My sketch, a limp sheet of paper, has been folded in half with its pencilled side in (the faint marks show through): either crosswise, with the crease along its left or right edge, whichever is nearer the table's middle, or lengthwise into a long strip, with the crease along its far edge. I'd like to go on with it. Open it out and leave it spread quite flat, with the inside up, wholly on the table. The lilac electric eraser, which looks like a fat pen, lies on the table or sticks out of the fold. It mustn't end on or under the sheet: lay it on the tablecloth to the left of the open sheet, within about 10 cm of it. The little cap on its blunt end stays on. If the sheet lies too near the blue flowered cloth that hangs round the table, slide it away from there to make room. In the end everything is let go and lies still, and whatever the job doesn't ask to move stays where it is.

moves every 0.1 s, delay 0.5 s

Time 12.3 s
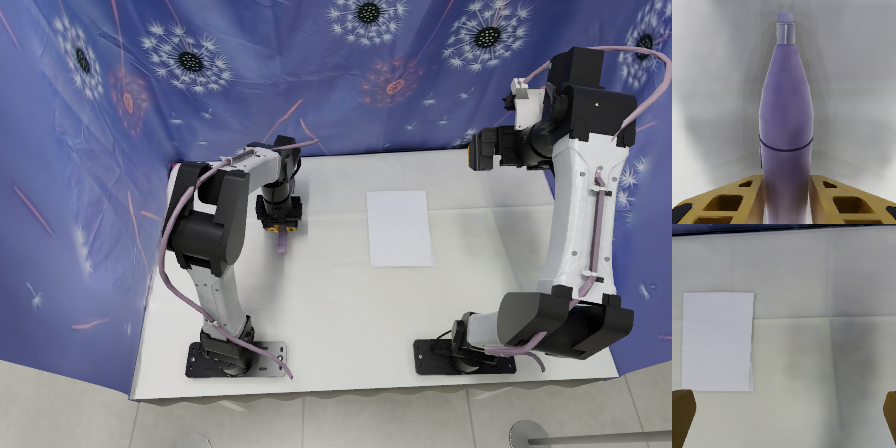C561 R573645364499589546600500502094 L467716366499600495600501501021

L500497500
R493525504494500500486 L500482500
R486550508488500500486 L499467499
R481570510483501500478 L491454499506500500500
R482575510481503499485 L485445507515500498500
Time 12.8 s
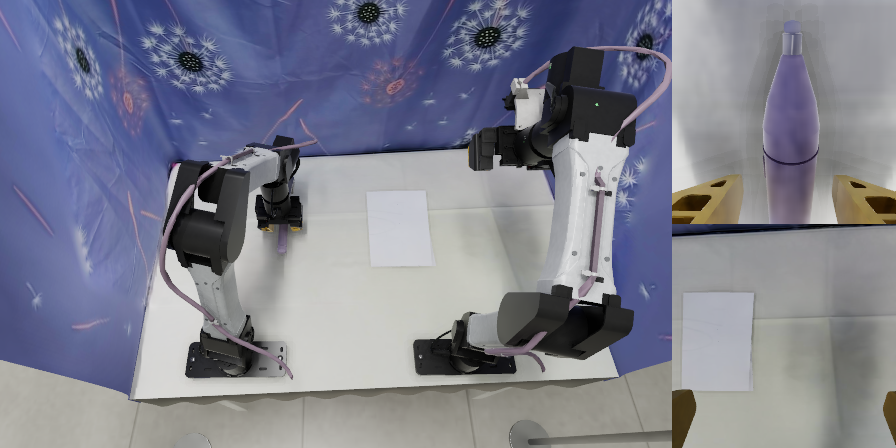C561 R573645364499589546600500502094 L466717367499600496600501502044

R483576510481504499479 L472443502519500498500
R483574510481504498485 L463448492519501500500
R482575509481504498478 L457455482516502501500
R481576509481504498485 L457458479516503502500
R481571508483503499484 L458458479516504501500
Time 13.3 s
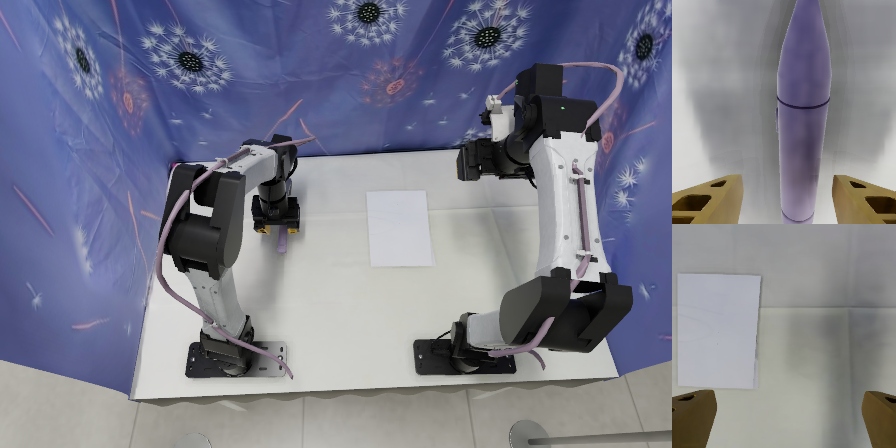C561 R568661366497594535600501506069 L464711363498600494600502502044

R482564508485503499490 L460458479516505501500
R483550508491503499495 L477472486511506500500
R483541508496503499500 L494487493505507500500
R488525503498502499500 L505498497501506498500
R494514499498502499500 L505500497500504498500
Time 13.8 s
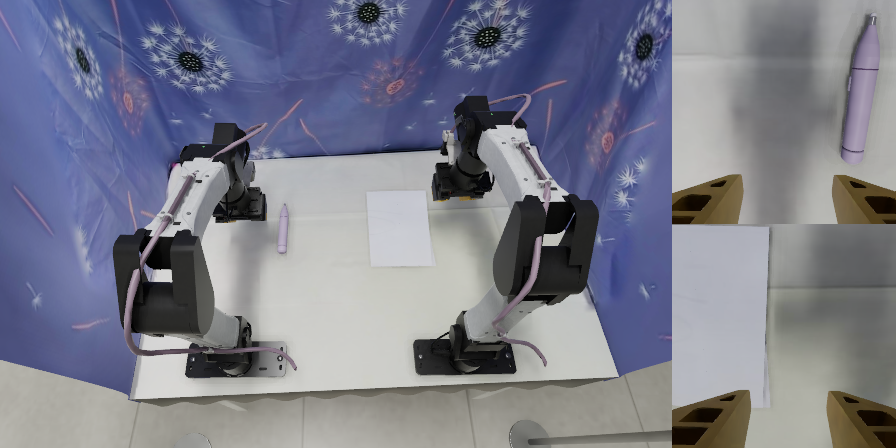C561 R560692371499600510600501504035 L447691360499598518600500506044

R499507498 L505499497500502498500
R500506499 L504498498
R500506498 L503498498
R500506498 L502498499
R500505498 L501498499
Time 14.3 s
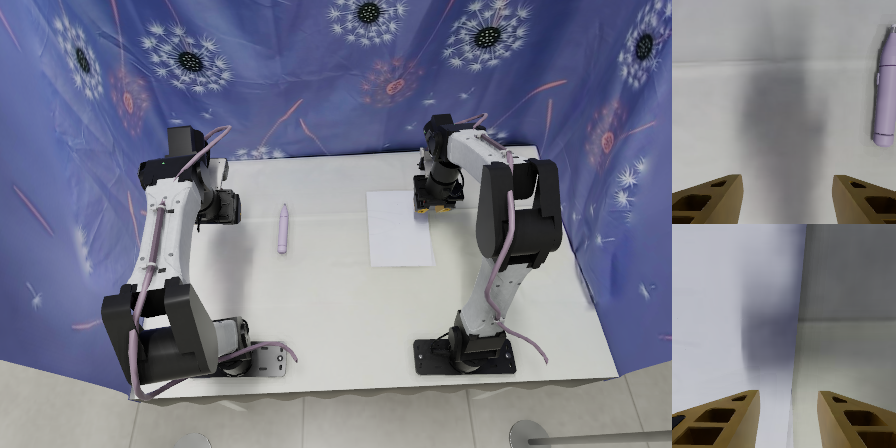C561 R553709375499600501600501503028 L438683356498596529600502503044

R500503499
hold
hold
hold
R499503500
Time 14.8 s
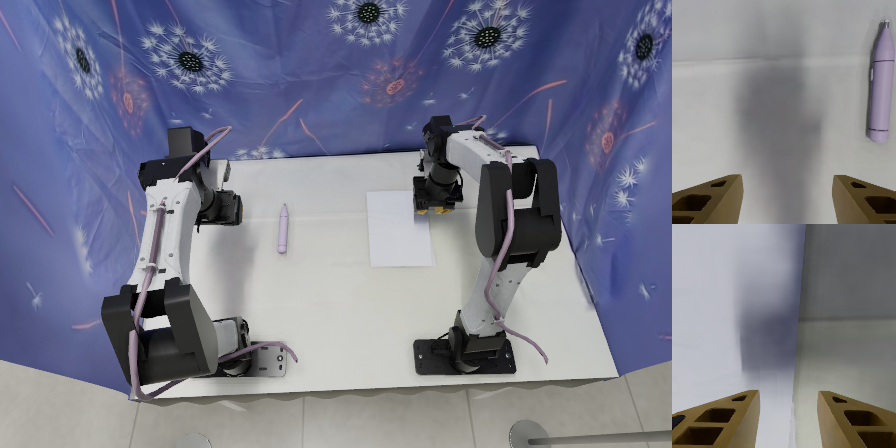C561 R553710375499600500600501502028 L439683355500596529600500501044

R498506500
R498507499
R498508498
R498508499
R499507499
R500507499
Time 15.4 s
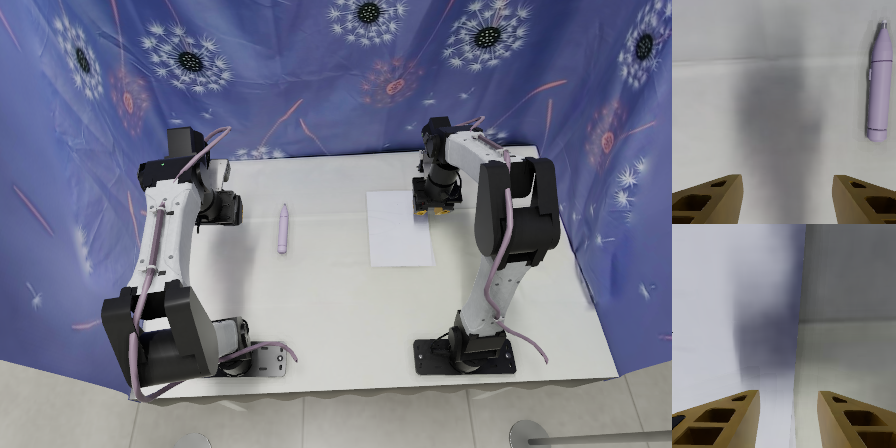C561 R553711375500600500600500502028 L439683355500596530600500501044

R500507500
R500507500
R500506499
R500505499
R500504499
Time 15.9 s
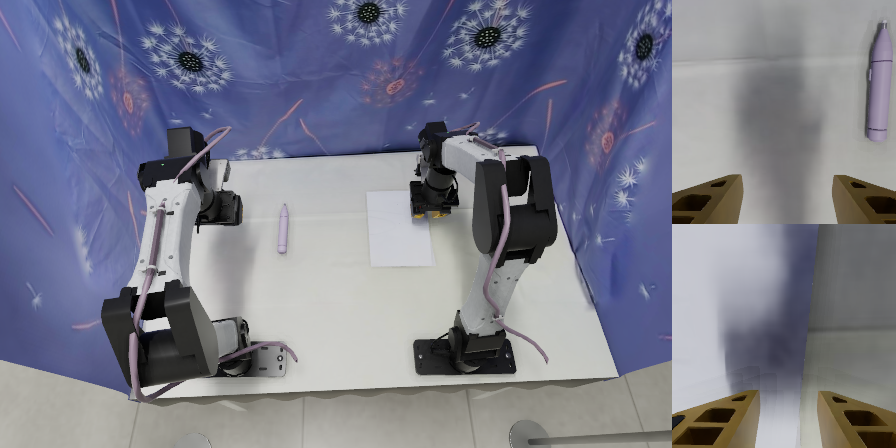C561 R552714375500600500600500502028 L439683355500596530600500501044

R500504500
R500504500
R500504500
R500504499
R500505499
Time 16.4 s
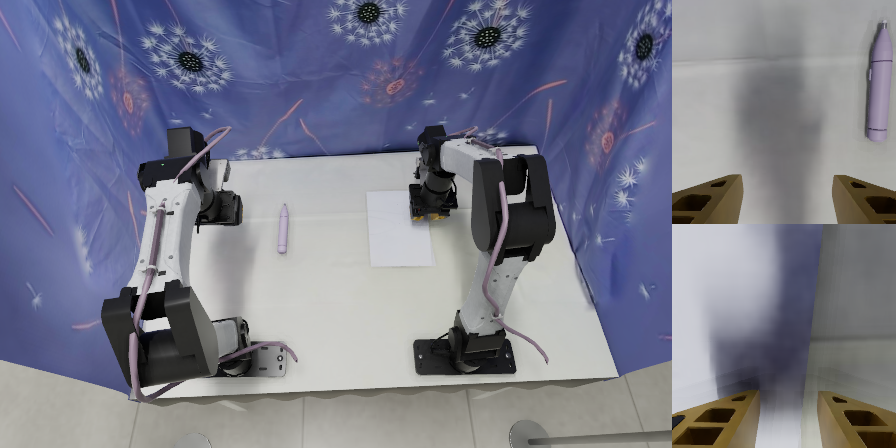C561 R552717375500600500600500502028 L439683355500596530600500501044

R500505499
R500500500
hold
R500499500
R500498500
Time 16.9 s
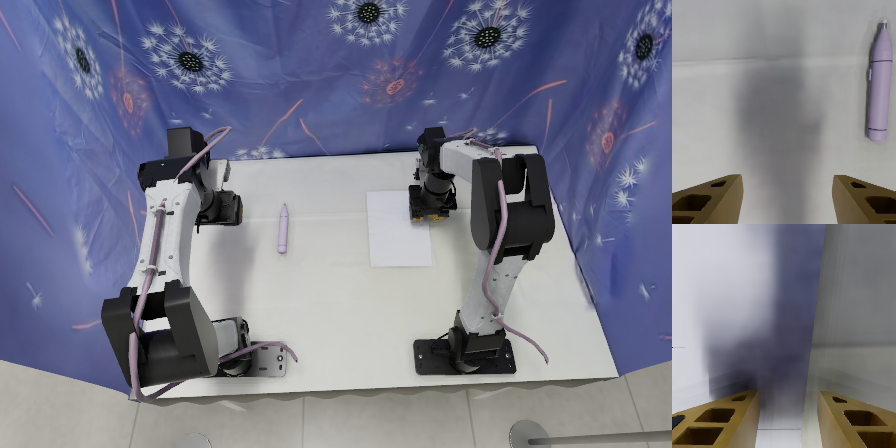C561 R552718375500600500600500502028 L439683355500596530600500501044

R500497500
R500496500
R500495501
R500494502
R500493502
R500493502
R500493502
R500493501
R500493500
R500494501
R500494502
R500494502
R500494502
R500494502
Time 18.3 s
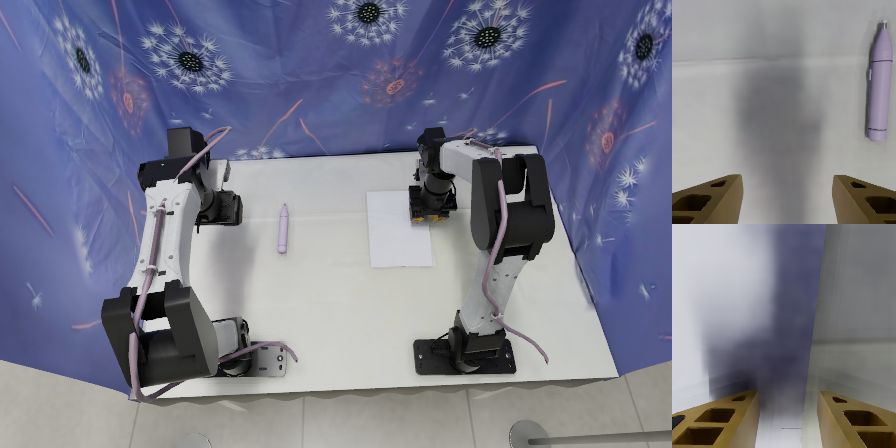C561 R552718374500600499600500502028 L439683355500596530600500501044

R500494502
R500494503
R500494503
R499494504
R499495505
R499495504
R499496504
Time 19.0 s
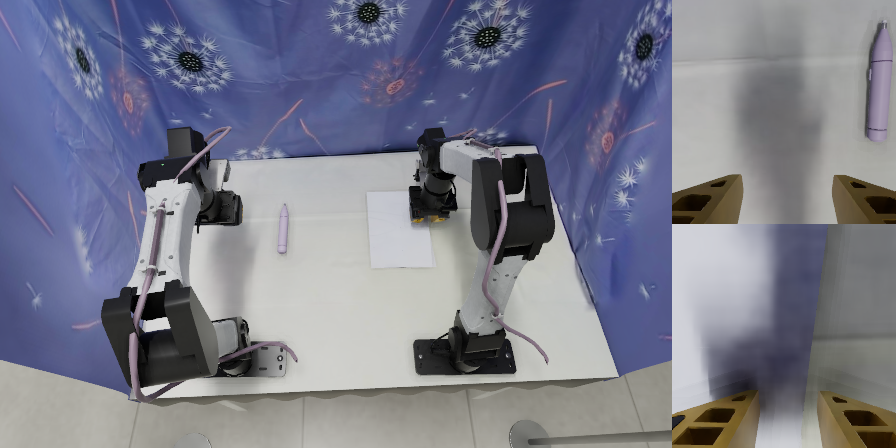C561 R552718374500600498600500502028 L439683355500596530600500501044

R500498503
hold
hold
hold
R500500500500500500495
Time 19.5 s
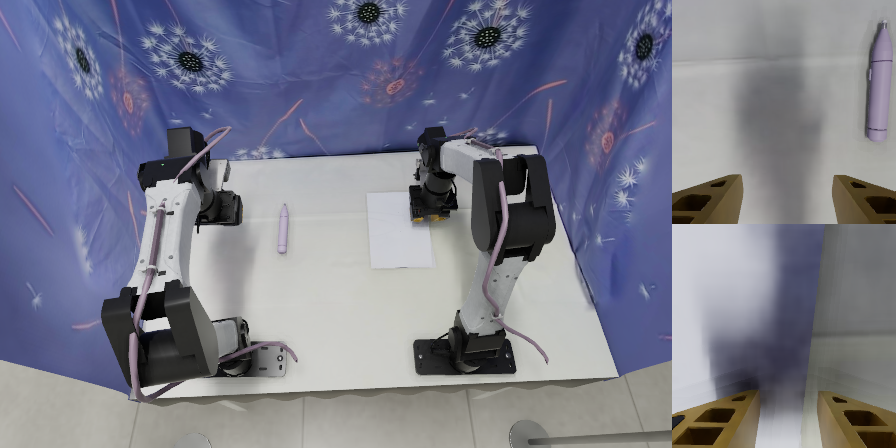C561 R552717374500600499600500502028 L439683355500596530600500501044

R500500500500500500495
R500500500500500500495
R500500500500500500495
R500500500500500500495
R500500500500500500495
R500500500500500500495
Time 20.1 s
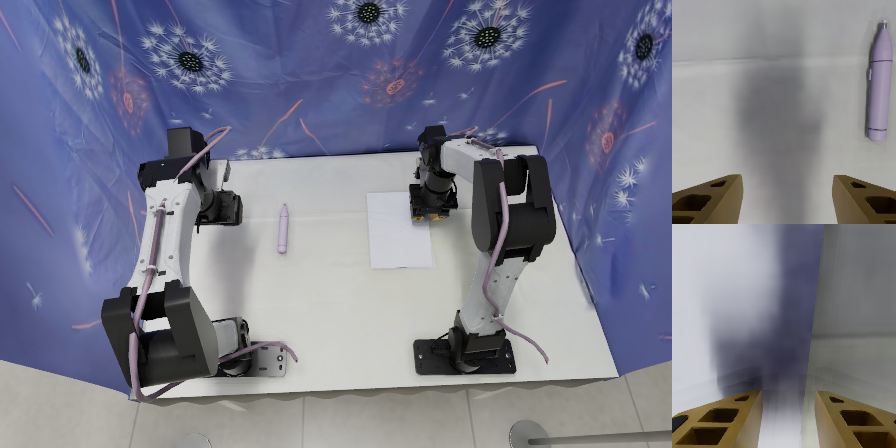C561 R552717374500600500600500502024 L439683355500596530600500501044

R500500500500500500495
R500500500500500500495
R500500500500500500495
R500500500500500500495
R500500500500500500495
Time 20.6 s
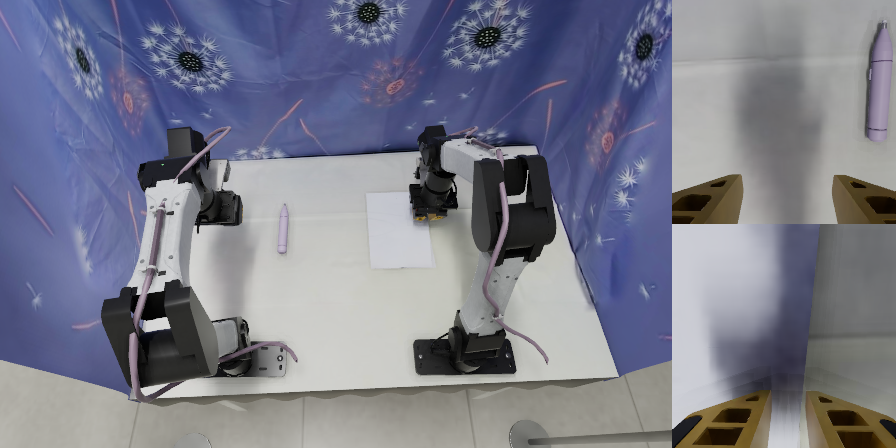C561 R552717374500600500600500502015 L439683355500596530600500501044

R500500500500500500495
R500500500500500500495
R500500500500500500509
hold
hold
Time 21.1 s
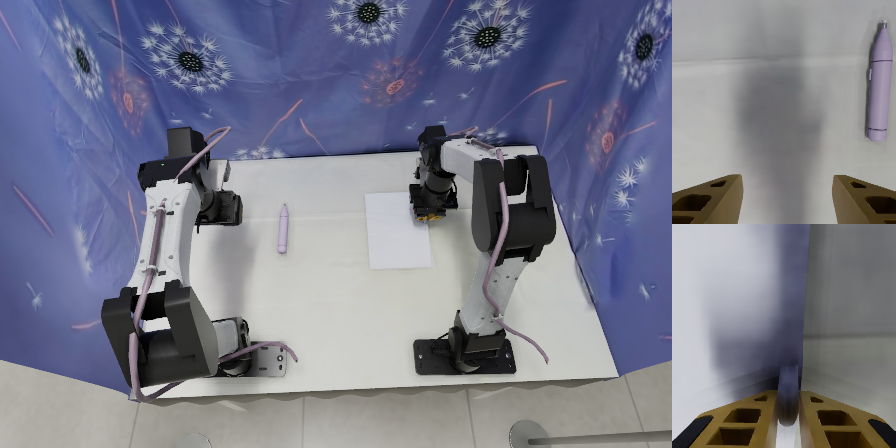C561 R552717374500600500600500502009 L439683355500596530600500501044

hold
hold
R498484500
R495468500
R488457503
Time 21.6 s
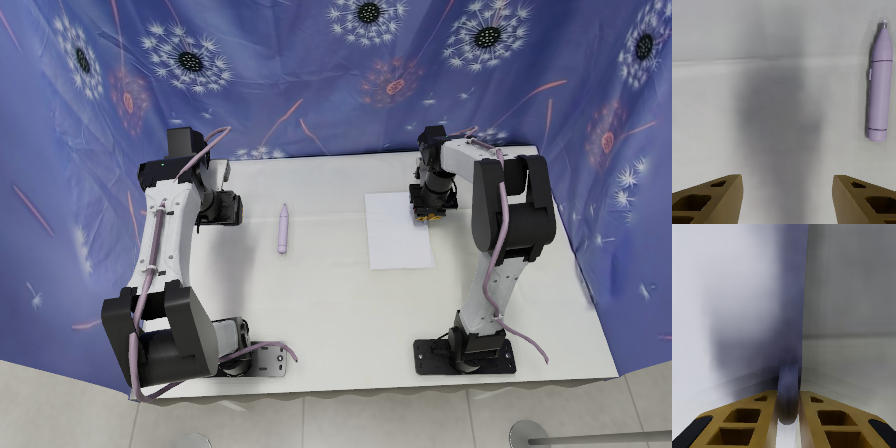C561 R552717374500600500600500502009 L439683355500596530600500501044

R483454505
R477459503
R474463502
R469467502
R466470502
R477483502
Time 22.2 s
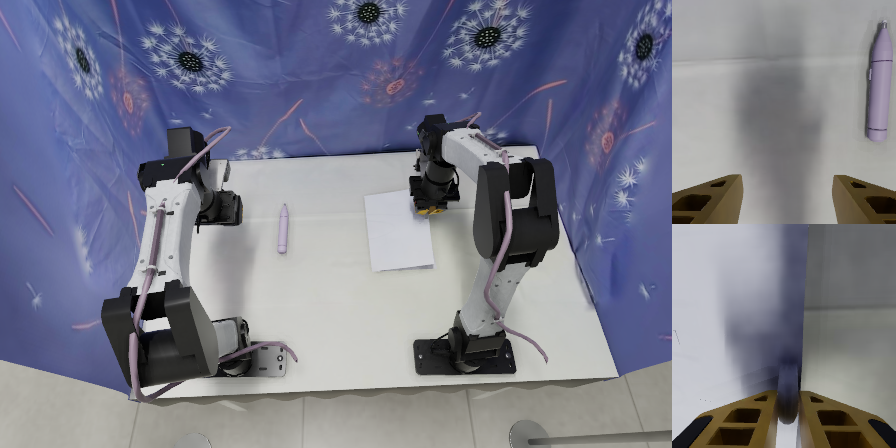C561 R550706374500600498600500503009 L439683355500596530600500501044

R489496502499503500500
R498505499497503499500
R500507499497502499500
R500508500497502499500
R500508500497501499500
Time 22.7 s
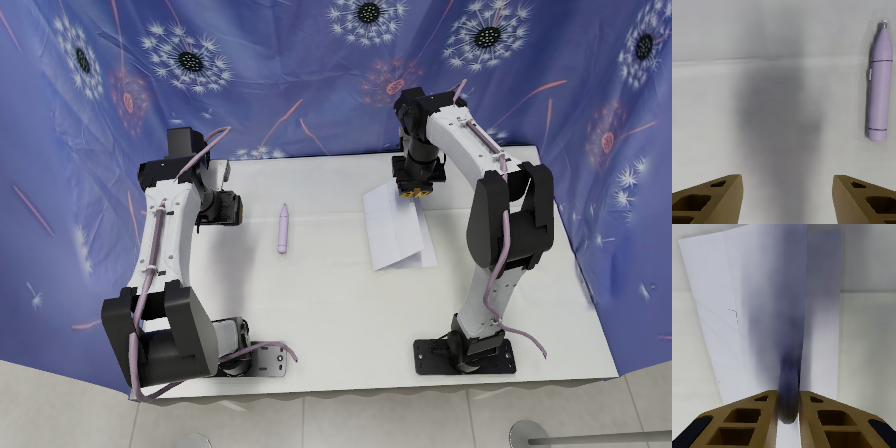C561 R538689374500600501600500505009 L439683355500596530600500501044

R500508500497501499500
R500507500
R500504500
hold
hold
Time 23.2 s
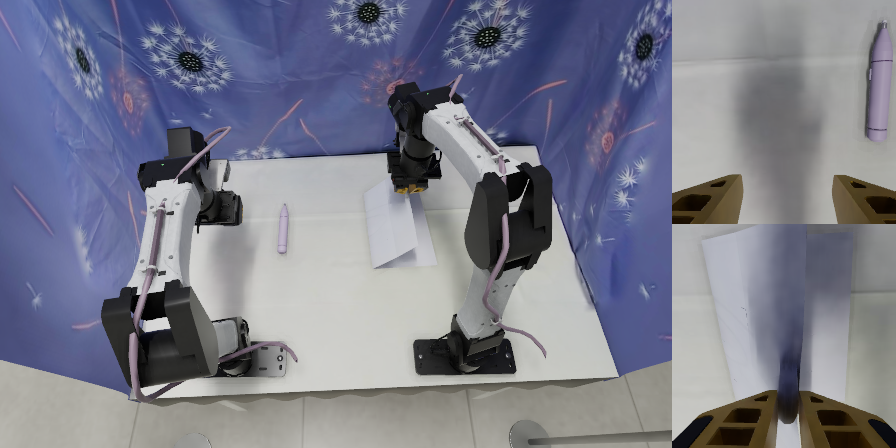C561 R537688375499600502600501502009 L439683355500596530600500501044

hold
R478491499
R456482499
R437483500
R432489501
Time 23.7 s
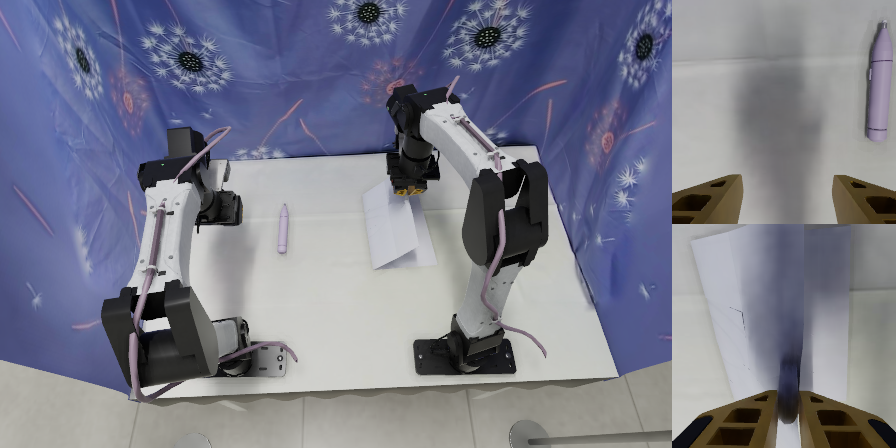C561 R537689375500600500600500502009 L439683355500596530600500501044

R434503499500504501500
R435513499500505501500
R439524498499505500500
R443532497499504500500
R453538498499504500500
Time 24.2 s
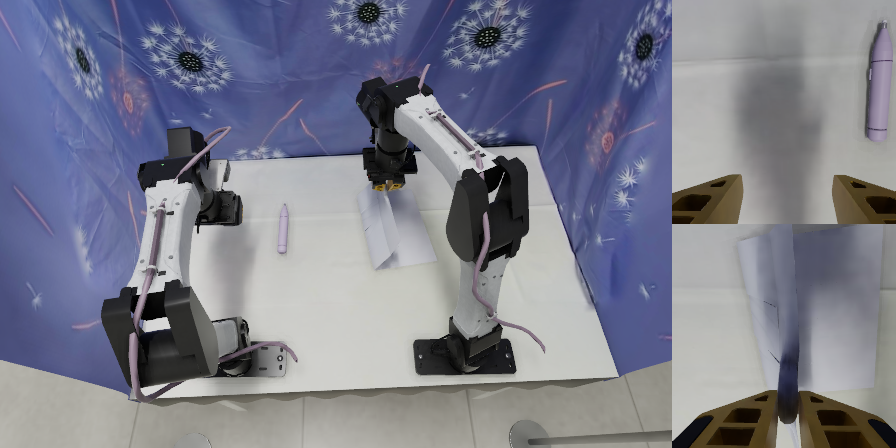C561 R522684374501600500600500506009 L439683355500596530600500501044

R461540499500504501500
R471538500500504501500
R479535500
R486533498
R490533497
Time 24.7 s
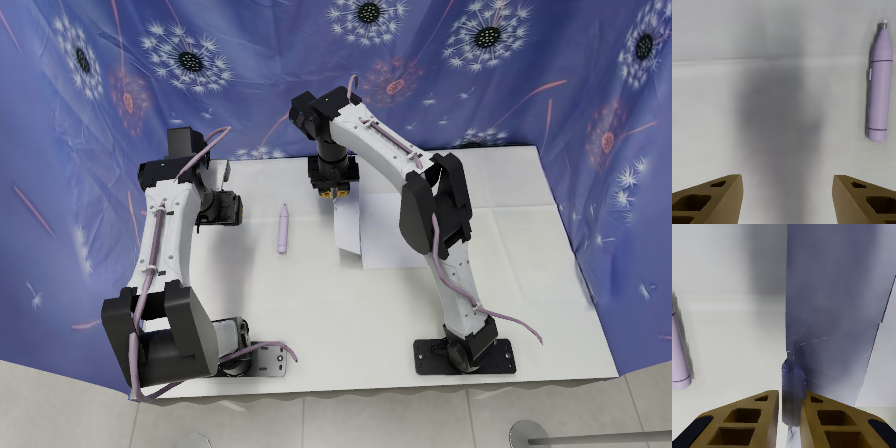C561 R495692373501600499600499505009 L439683355500596530600500501044

R496526494
R501520492497500498500
R503513493497500498500
R503510494
R503509494
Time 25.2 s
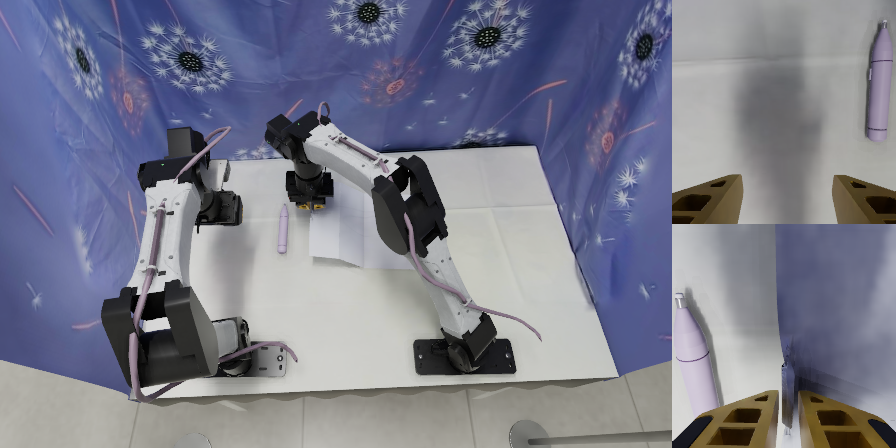C561 R483705375499600501600501502009 L439683355500596530600500501044

R503509494
R502508495
R501505496
R500503498
R499502498
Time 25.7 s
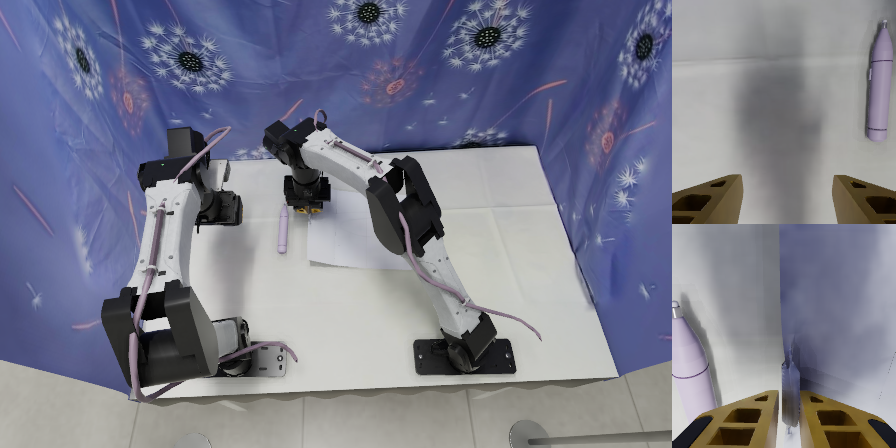C561 R482709375500600501600500502009 L439683355500596530600500501044

hold
hold
hold
R500500500500500500522
R500500500500500500522
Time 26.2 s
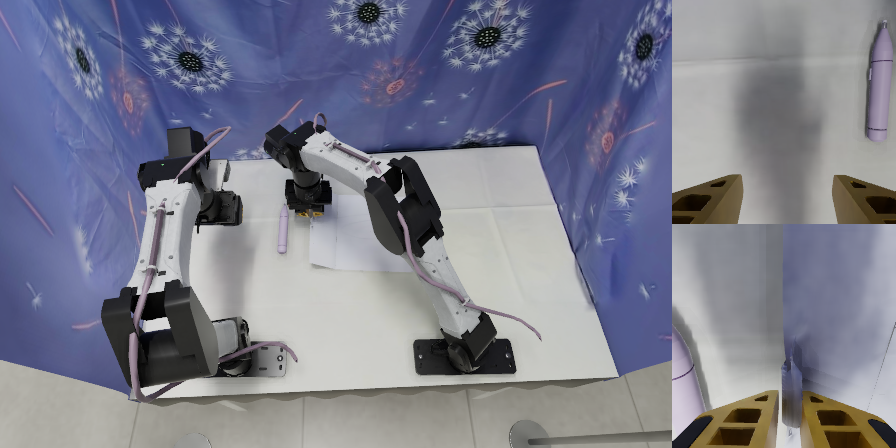C561 R483711373501600499600499502009 L439683355500596530600500501044

R500500500500500500511
hold
hold
hold
R501485500
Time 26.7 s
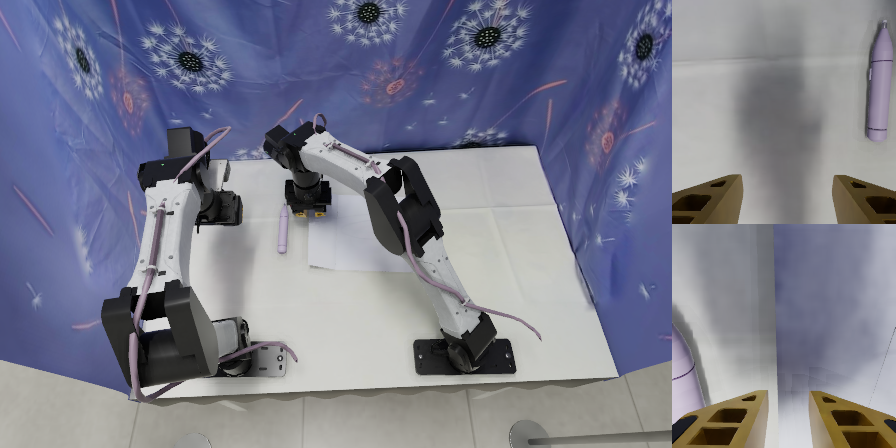C561 R483711373501600499600499502024 L439683355500596530600500501044

R502470500
R509459498505500501500
R514453501510500504500
R531449493514500504500
R542443492519500504500
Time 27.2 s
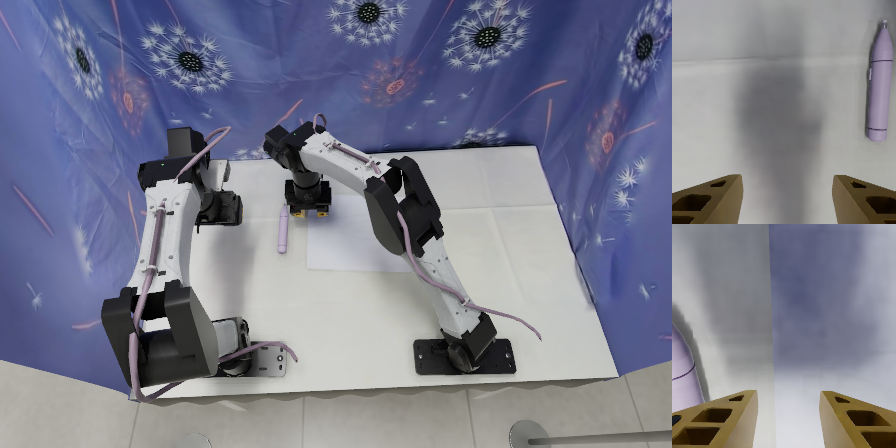C561 R483711373501600499600499502030 L439683355500596530600500501044

R550443490521499503500
R554447491521499501500
R557453492521500500500
R557455492521500499500
R541466497516500499500
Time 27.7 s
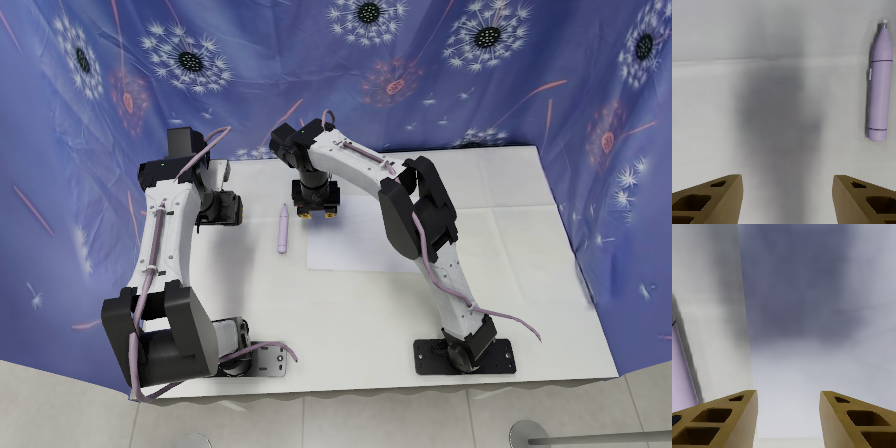C561 R489703368502600501600498502030 L439683355500596530600500501044

R524476504511500498500
R512487507506500498500
R509491506504500498500
R509492505504500498500
R509492505504500498500
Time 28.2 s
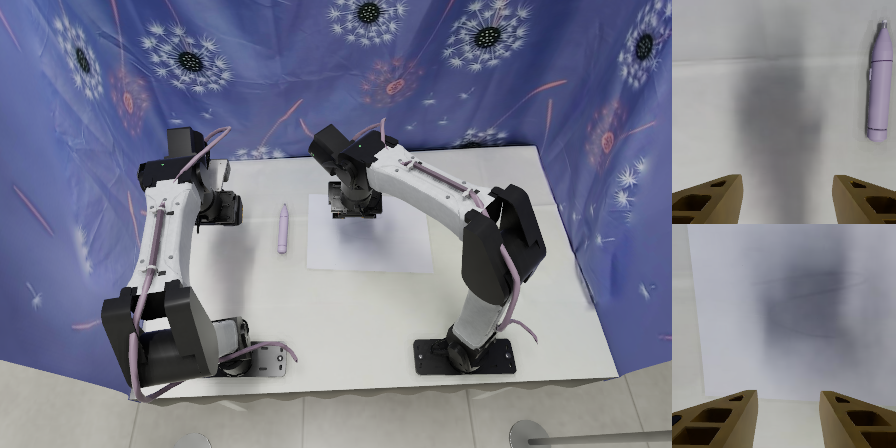C561 R508687360498597523600502502030 L439683355500596530600500501044

R507492504504500499500
R505492502
R503493501
R501496500
hold
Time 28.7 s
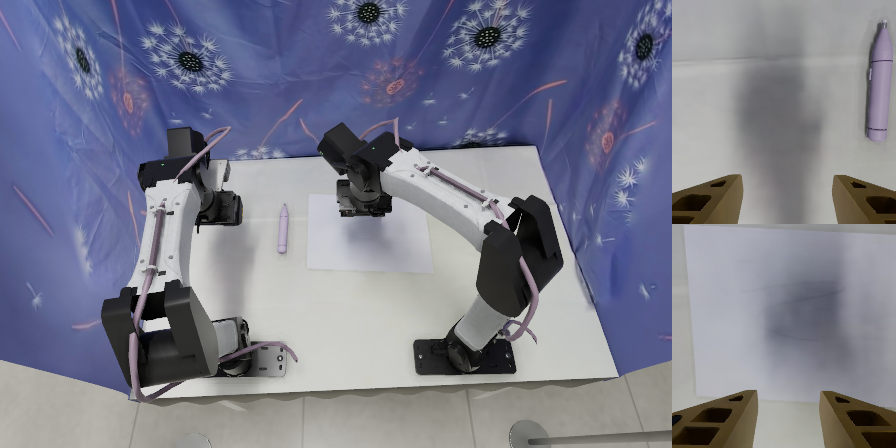C561 R511684361499596528600500502030 L439683355500596530600500501044

hold
hold
hold
hold
hold
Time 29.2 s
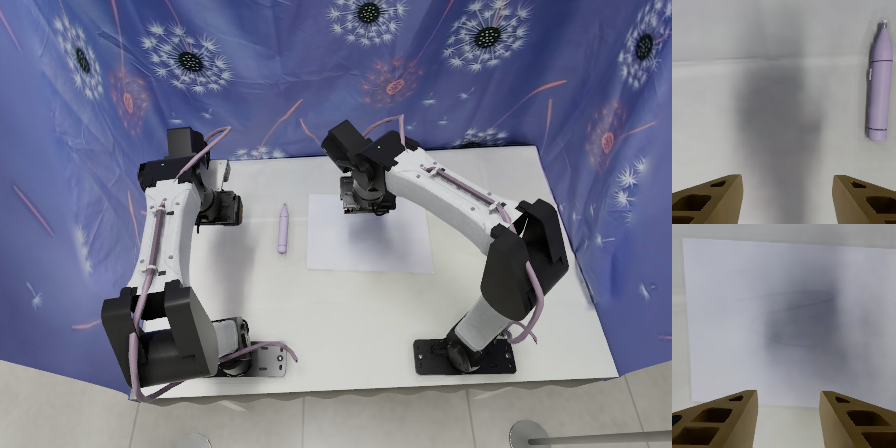C561 R513682362500595531600500502030 L439683355500596530600500501044

hold
hold
hold
hold
hold
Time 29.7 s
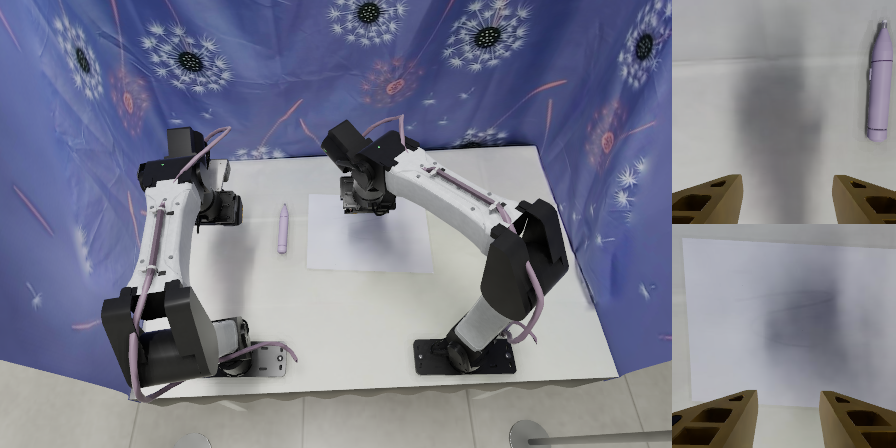C561 R513682362500595531600500502030 L439683355500596530600500501044

hold
hold
hold
hold
hold
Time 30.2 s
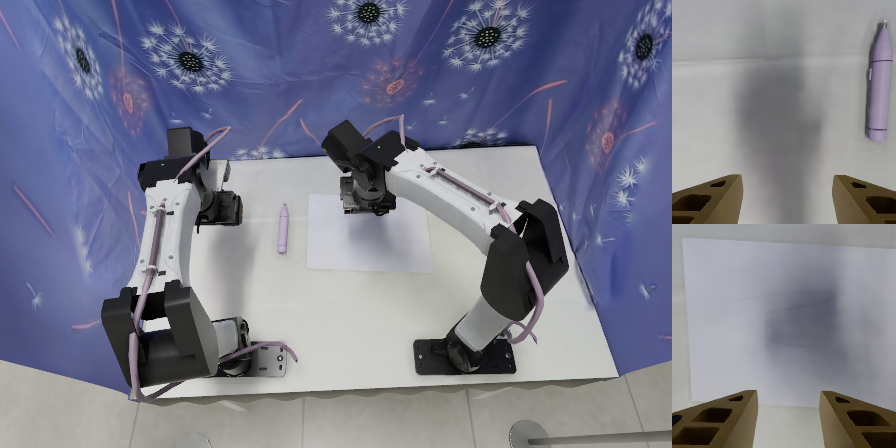C561 R513682362500595531600500502030 L439683355500596530600500501044

done
